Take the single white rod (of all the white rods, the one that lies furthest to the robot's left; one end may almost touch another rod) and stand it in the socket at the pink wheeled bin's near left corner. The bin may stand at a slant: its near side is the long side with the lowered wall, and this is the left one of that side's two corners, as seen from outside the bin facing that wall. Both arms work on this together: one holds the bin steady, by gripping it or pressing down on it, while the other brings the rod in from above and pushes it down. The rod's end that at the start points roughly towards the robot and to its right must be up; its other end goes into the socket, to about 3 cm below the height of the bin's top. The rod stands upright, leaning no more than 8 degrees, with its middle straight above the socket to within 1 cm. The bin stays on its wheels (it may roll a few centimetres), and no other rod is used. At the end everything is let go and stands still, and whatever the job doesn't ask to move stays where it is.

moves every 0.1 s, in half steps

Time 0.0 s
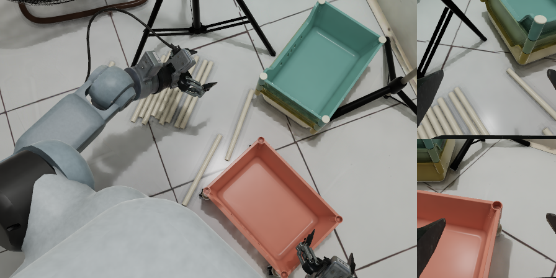C577 R576745246544560567584499446102e499667122 L500744358570558543553499415101e392684256

R497500497498502501500 L487502501505504506500
R495502494498502504500 L475506498513510512500
R491502492498504507500 L461510497519516518500
R488504489497504508500e506492492 L451512495521518524500
R488502489497506508491e509490489 L448512495522520526494
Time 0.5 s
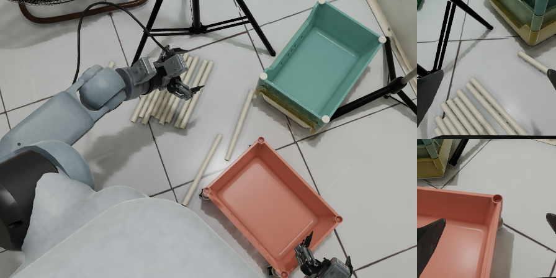C577 R574746244543563565582502443101e499666122 L491746358566562543542518411101e384677259

R485502489495504507491 L448510498521520524494
R484502490495504507488 L446512499521520524490
R485504489497504508493 L446512499522522526493
R486502491497506508491 L446514496519522525489
R490502488494506508494e509494492 L448514498519522525492
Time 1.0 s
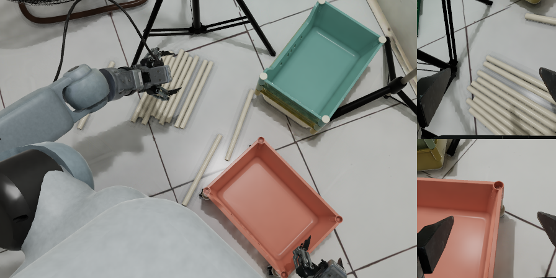C577 R571747242541568561580505440087e498665121 L479749358560567543520540411089e376667263

R488502489497506508491e515492490 L448516498519522525489
R486502491495504507493 L448516498519522525493
R485504489495504507490 L446518499518524524489
R486502491497504508493 L446518499518524524493
R487504488497506508491e509494492 L443520499518522527489
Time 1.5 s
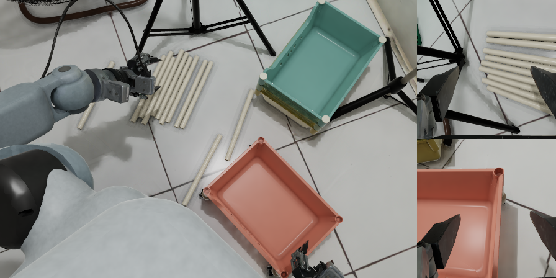C577 R568748239539574556576508436073e499663120 L465754357553572544487558419072e369655268

R490502488495506507494e515494490 L446520496517524525493
R485502489495504507491 L448520498515526524489
R486502491495504507494 L445522500517524525492
R488502489495506507491 L446522499517524525489
R488502489497506508493e516496491 L448524495514526525492
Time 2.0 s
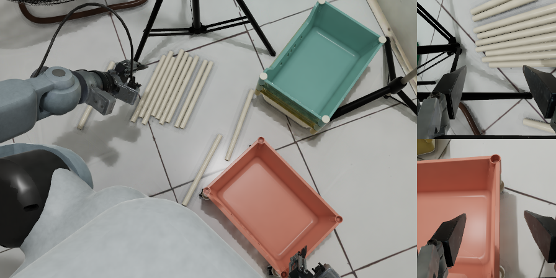C577 R565749236536578551572511432061e499663119 L453758357547577544457563435057e366645274

R487502488497506508490e525494489 L448526495512526526489
R488502489494504505493 L448526495514526525493
R484502490495506507492 L449526494513526524489
R485502492497506508495e513498494 L447530493511526525493
R489502491495506507500e528496489 L448528495511528525495
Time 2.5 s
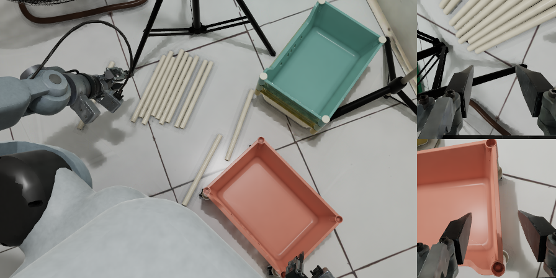C577 R562750233534582546568513428051e502662118 L442764356540581543433558454044e365638280

R495500494 L448528495511528525500
R494498500 L448530495509528526500
L449530496509528526500
Re542496487 L451530495511528525500
Re553496485 L449532494508528525500
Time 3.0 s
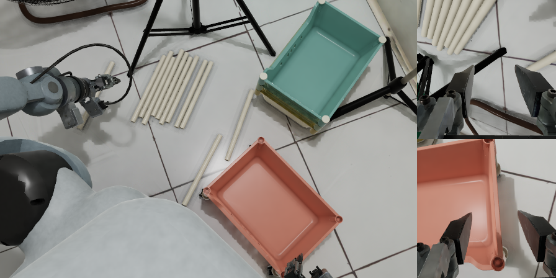C577 R561750232533583544567512427050e507661116 L429771356532585542411542482043e366633289

L449532494508528525500
L451530498508528525500
Re543498492 L452532494507530523500
Re553496488 L453532498507530523500
L452532499505530524500
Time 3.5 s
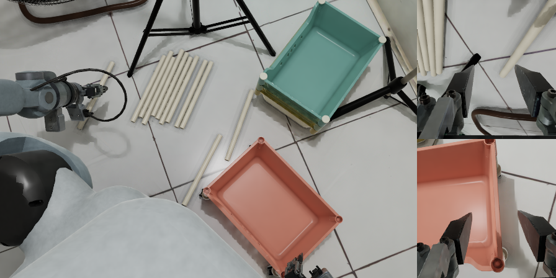C577 R561750232533583545568512427050e514660114 L417779355525588540403523510043e369631296

L456530498505528524500
Re540498494 L472520501505516515500
Re549496492 L477518498502512511500
L477516501502516511500
L477516501502514511500
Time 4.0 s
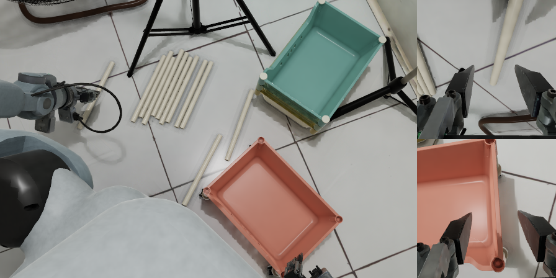C577 R561750232533583545568512427050e519660113 L410784354519590540404509527043e370632299

L482514500502512509500
Re540496497 L487510498501508507500
Re544496496 L487510498501506507500
L489510499501508507500
L487510501501508507500
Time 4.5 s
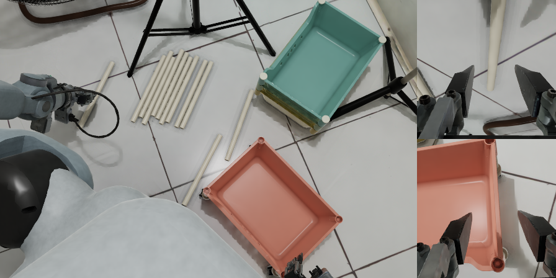C577 R561750232533583545568512427050e524659113 L407786354517590539406502534043e371634300

L486510499501508507500
Re526498499 L492506499
Re524498500 L496504498
hold
hold
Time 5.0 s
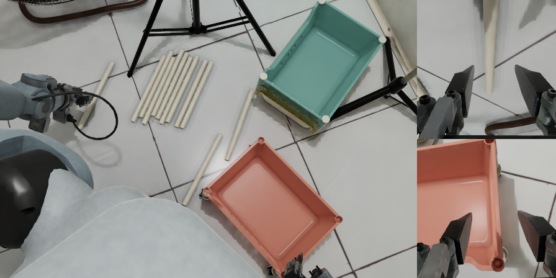C577 R561750232533583545567512427050e526659113 L406787354516591539407500537043e371635300

hold
L498506501
L500512503
L503512503
L504510505
L504512505
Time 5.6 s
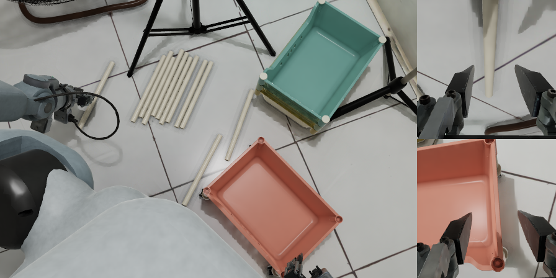C577 R561750232533583545567512427050e526659113 L406790355515591539407500537043e371638299

L504512505
L503512503500502497500
L504512505
L500512506
L504512505
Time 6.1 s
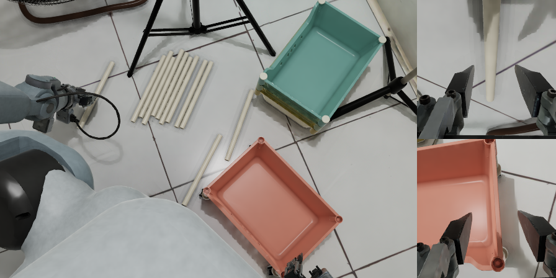C577 R561750232533583545567512427050e526659113 L407793356517590539407501538043e372642297

L504512505
L504510505
L504512505
L502512506
L503512503
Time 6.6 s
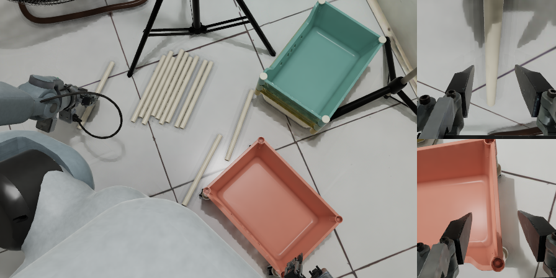C577 R561750232533583545567512427050e526659113 L407796357517590539407501538043e372645296

L502512506
L504512505
L503510503
L504512505
L504514505
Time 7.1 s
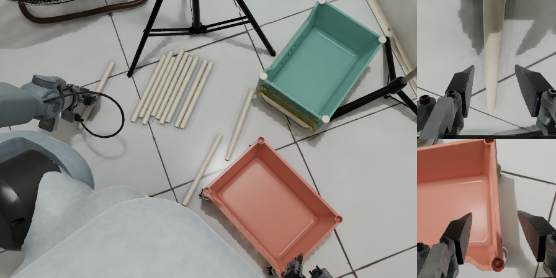C577 R561750232533583545567512427050e526659113 L408799358517590539407501538043e373649295

L502512506
L500510503
L501508502
L502510499
L502510499
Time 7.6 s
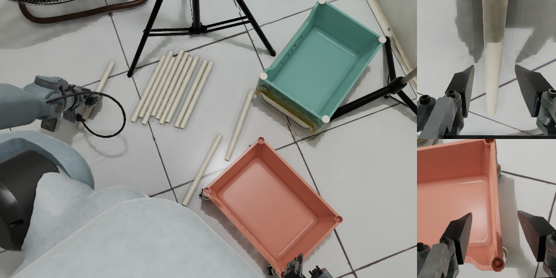C577 R561750232533583545567512427050e526659113 L408801359517590539407501538043e374651294

L500510500
L500510500
L500510500
L502512499
L500514494
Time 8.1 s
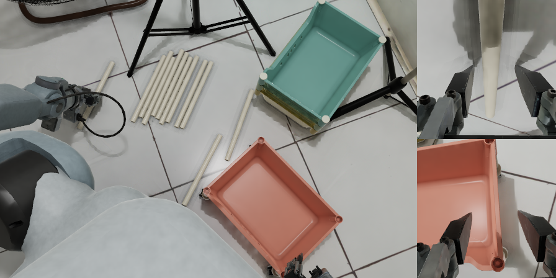C577 R561750232533583545567512427050e526659113 L408802360517590540408500538043e375653294

L500500500
L500500500500500500500
L502506496
L503504497
L500502500500500500460
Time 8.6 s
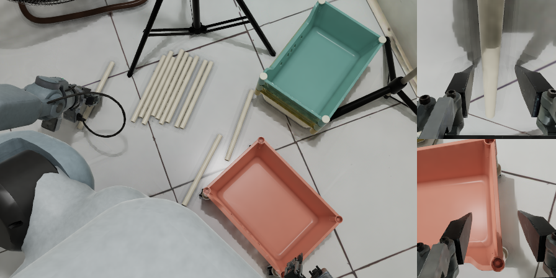C577 R561750232533583545567512427050e526659113 L408802360517590540408500538037e375653294

L500502500500500500460
L499502498500500500469
L500500497500500500486
L500500497500500500486
L499500498500500500486
L499494498
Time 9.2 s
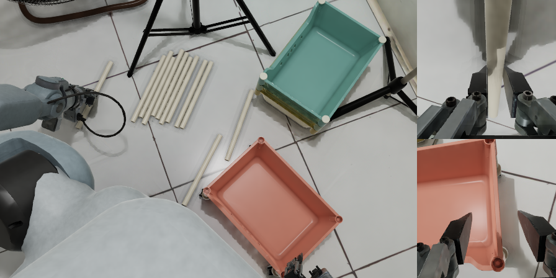C577 R561750232533583545567512427050e526659113 L408802360517590540408500538015e375652294

L500488497
L499468496
L500450497
L501432492
L501422486
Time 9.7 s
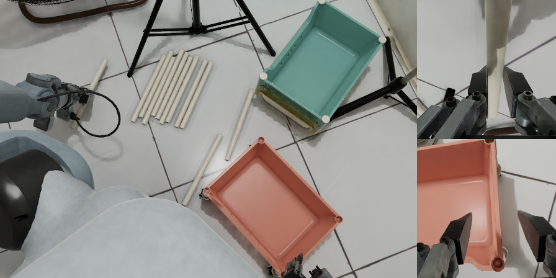C577 R561750232533583545567512427050e526659113 L406792358516590541407500537015e372642297

L506450489
L510484494
L506498498
L503498503
L503498503
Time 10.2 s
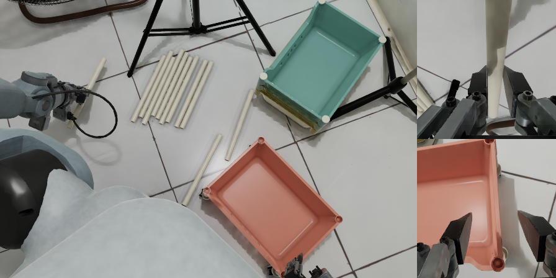C577 R561750232533583545567512427050e526659113 L406788356516590540408500538015e372635300

L504498505
L504498505
L503498503
hold
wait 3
R504510505 L512488492496496495490
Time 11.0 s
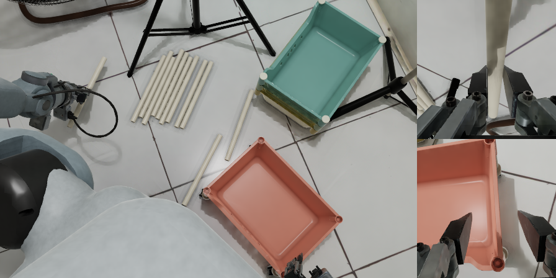C577 R561750233534583545567512427050e526659113 L407787357517590540407501537015e372634301

R508518509 L521478484491492492490
R512530514 L534464476485488486490
R513536518 L541458467483486483490
R514540519500502503500e520534523 L544456462483486483490
R513540518e525532523 L544456459481484484490
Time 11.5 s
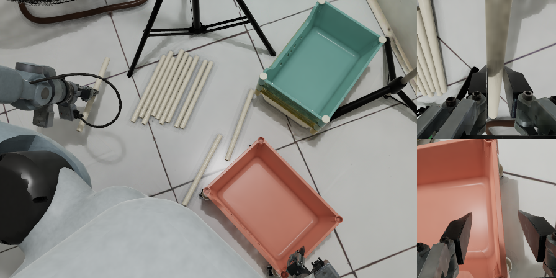C577 R564757237533583545567513427050e528666117 L416777351524592531404517523015e374623308

R517540517499500498492 L544458456480484486490
R514540517497500500492 L546458458480486486490
R510536518498500501491 L544458465481482484490
R509530516501500502495 L548456469481482484490
R506524510500500500494e516512512 L548458467480482486490
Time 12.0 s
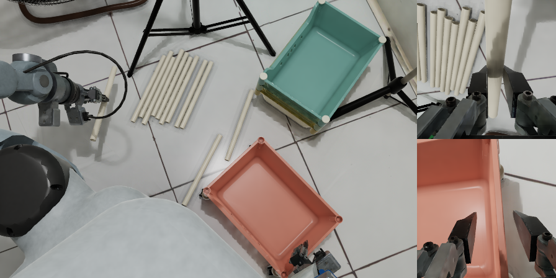C577 R567765241533583544567512427040e531672122 L427767341532593518405532504015e369618299

R507518508e518510508 L548460467480482486490
R504510505500498500461 L549460465481484487490e479508452
R503506500500500500463 L548462464480484489490e481510453
R500504500500500500475 L555462466480482489490
R498502501500500500494 L555462466480482489490
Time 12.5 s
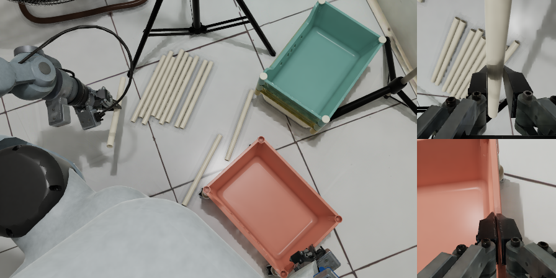C577 R568767241533583544567512427003e533673123 L437759333539592507410540484015e365619290

L552464463478484490490
L549466462478484490490
Re514498501 L551468461478484490490
Re516496500 L550470460477484491490
L551470461476486494490
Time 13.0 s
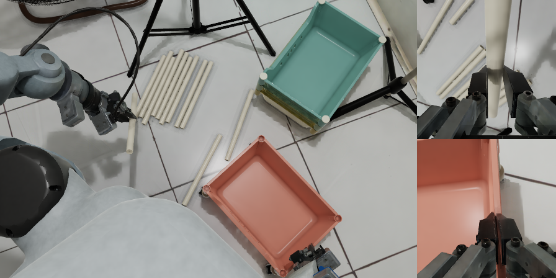C577 R568767242533583544567512427003e535673123 L451750321547588494418541459015e365619288

L552472460476486494490e500510500
L555472460476486494490e501512502
L551474458476484494490
L551476455475486495490
L550478454475486495490
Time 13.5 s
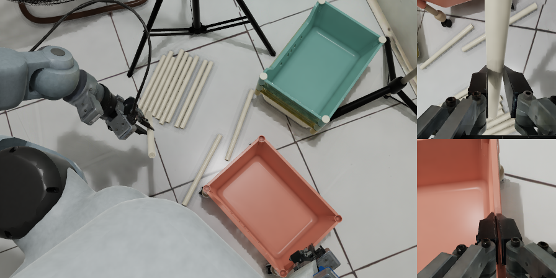C577 R568767242533583544567512427003e535673123 L465743312553583482428533439015e366621291

L551478455475488495490
L550478454473488497490
Re513496499 L551480455473488500490
Re513496499 L550480454473488500490
L550480454473488500490
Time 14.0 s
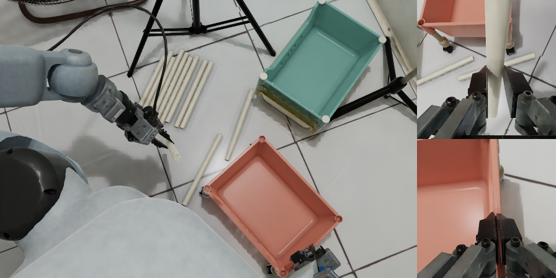C577 R568767242533583544567512427003e537672123 L478737301558576470437518424015e370621300

L549482452473488500490
L550484454474490501490
L550484454474490501490
L550486454480498496490
L549488452486506493490
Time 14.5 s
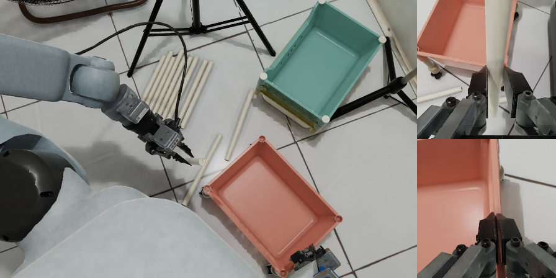C577 R568767242533583544567512427003e537672123 L492733290562567459443502418015e380619316

L549492452488508492490
L544494456489506494490
L519502470492504499490
L516504476e554490541
L523504480499500498490e554494538
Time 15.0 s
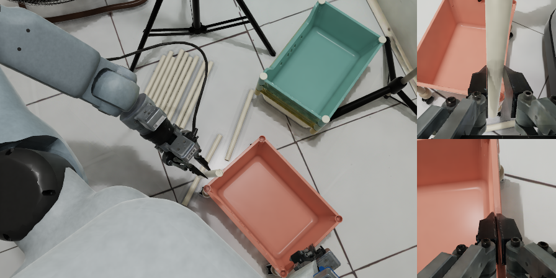C577 R568767242533583544567512427003e537672123 L500732283563562453441499419015e396615332

L522500476
L516500478
L514498485
L511500488
L512502490
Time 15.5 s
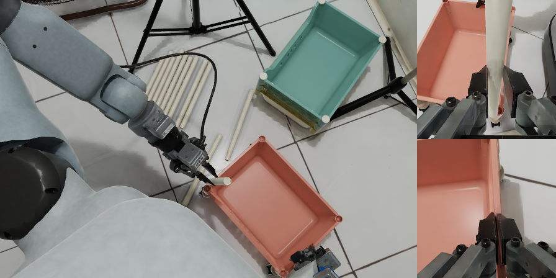C577 R568767242533583544567512427003e537672123 L505732278563561452440499420015e405615337

L512502490
L511502488
L509502489
L506502492
L503500497
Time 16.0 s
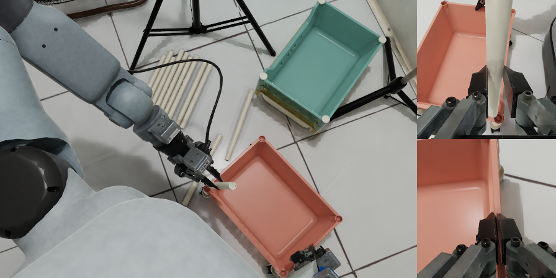C577 R568767242533583544567512427003e537672123 L507732276563561452440499420015e409616339

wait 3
L496504498
L490508495
L490508495
L489510496
L490512498501502502490
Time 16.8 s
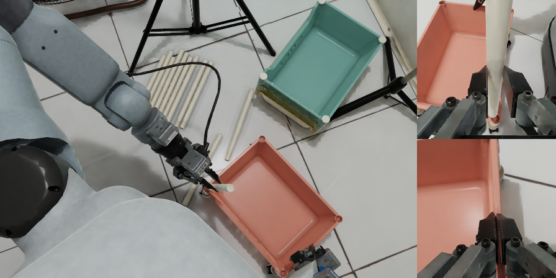C577 R568767242533583544567512427003e537672123 L506733275563561452440499420015e409616339

L487516498
L490512498
L492512499
L494512500
L496510501
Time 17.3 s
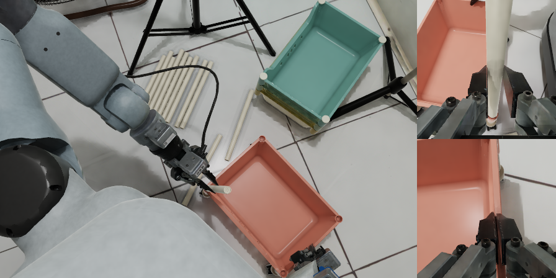C577 R568767242533583544567512427003e537672123 L505735274562562452439499420015e410617340

L497506500
hold
hold
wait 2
L500504503
L500506503
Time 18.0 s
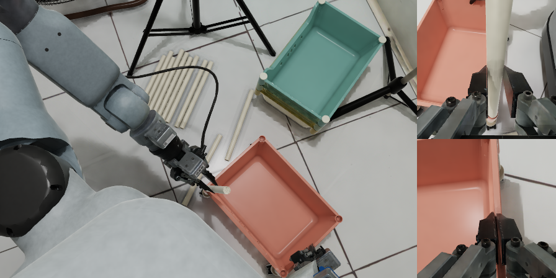C577 R568767242533583544567512427003e537672123 L505736274562562452439499421015e411618340

L500506503
L500506500
L500506500
L500508500
L500508500e522498510
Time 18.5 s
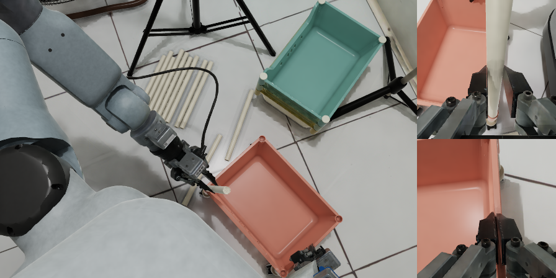C577 R568767242533583544567512427003e537672123 L505738274562562452439499421015e413618341

L500508500e525496510
L498508501
L498510501
L495508504497498497490
L492506507495498494490
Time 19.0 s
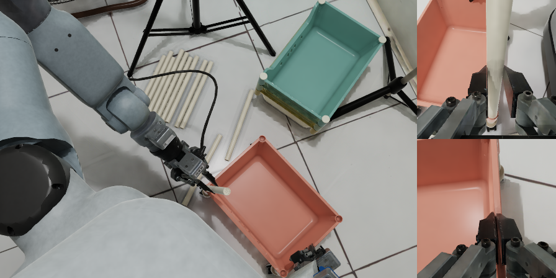C577 R568767242533583544567512427003e537672123 L505739274564560451439499420015e416619343

L488506510494498490490e511506504
L486508512494500490490e515508505
L485512510492500491490
L485514510492500491490
L491510508496500495490
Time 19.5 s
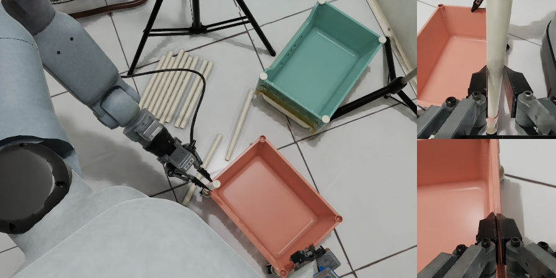C577 R568767242533583544567512427003e537672123 L502740276569550448440500420015e418622343

L491510508496500495490
L491510508493500492490
L492512507496500495490
L494514505499500498490
L495514504497500497490
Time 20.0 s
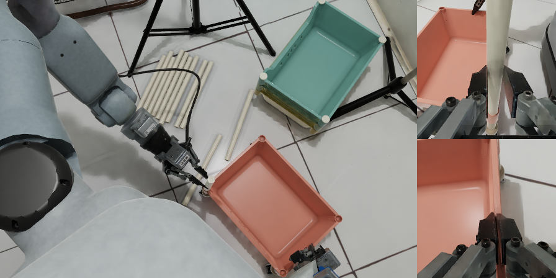C577 R568767242533583544567512427003e537672123 L501742277571545446440499420015e419625343

L495516504e521514506
L497516503e521510506
L496514501
L494516502
L500500500500500500490
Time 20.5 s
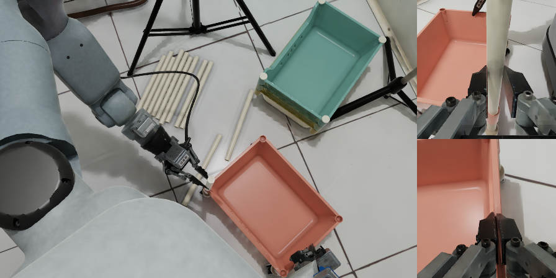C577 R568767242533583544567512427003e537672123 L501743277572543445440499420015e422628344

L500500500
hold
hold
hold
L498502501500500500540
L498502501500500500540
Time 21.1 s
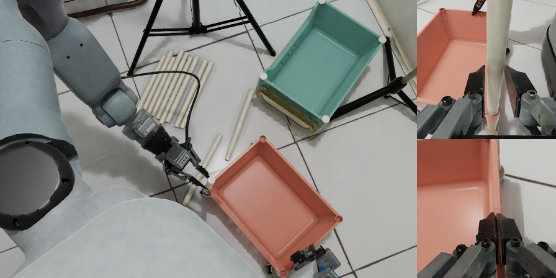C577 R568767242533583544567512427003e537672123 L501744278572543445440500420030e422627344

R499500498500500500540 L498500501500500500535
R499500498500500500540 L497498500500500500516
R503496500500500500540 L490488506
R504494502500500500525 L481478511
R500478494502500499513 L471462522499500498526
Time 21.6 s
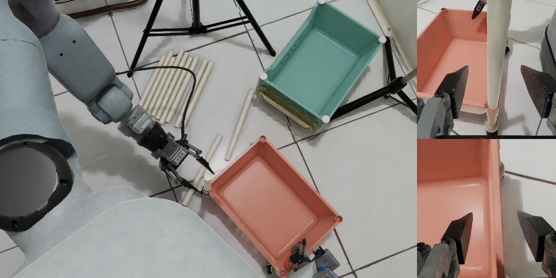C577 R567767241533584544567512427049e537672123 L499742279572543446440500420055e419625343

R492468488502500499506 L464450529499500498526
R491470487 L471460525500498500519
R484454479500500500527 L467450529500498500526e398464446
R477434467500502500527 L455436536500500500522e344474400
R474432470501500502539 L466444540500498497515
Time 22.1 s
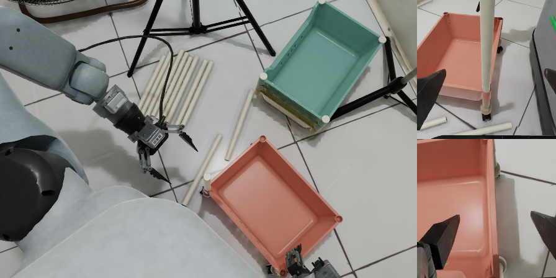C577 R563756235533584544567512427080e537663117 L486729287571544444439498421099e393616328

R478442477501500502526 L487454530500498494505
R491468487502500499516 L497474518e397570372
R495488497502500499505 L512484516503494495500e461534443
L509492508
hold
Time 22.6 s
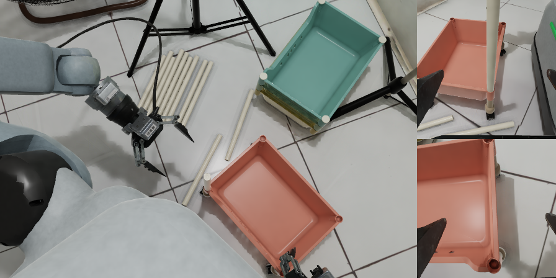C577 R561751233533583544567512427100e538657113 L485725289572543446440499420101e375625309

hold
hold
hold
hold
hold
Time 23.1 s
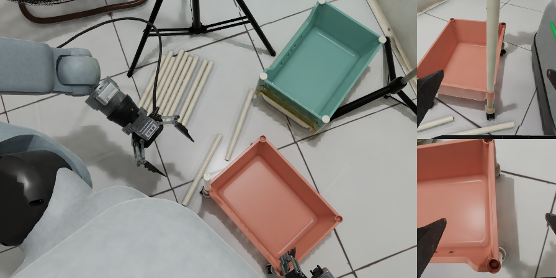C577 R561751233533583544567512427100e538657113 L485724289572543446440500420101e374625308

hold
hold
hold
hold
hold
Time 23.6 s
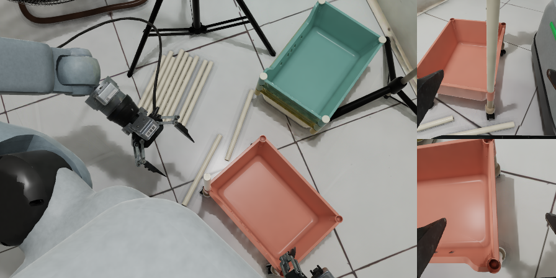C577 R561751233533583544567512427100e538657113 L485724289572543446440500420101e374625308

hold
hold
hold
hold
hold
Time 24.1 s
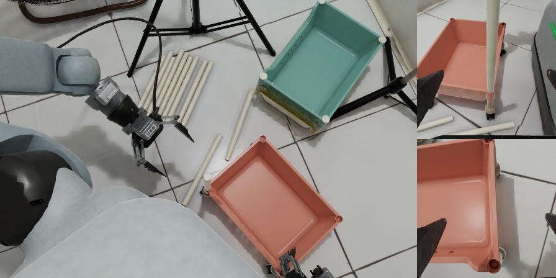C577 R561751233533583544567512427100e538657113 L485724289572543446440500420101e374625308

done
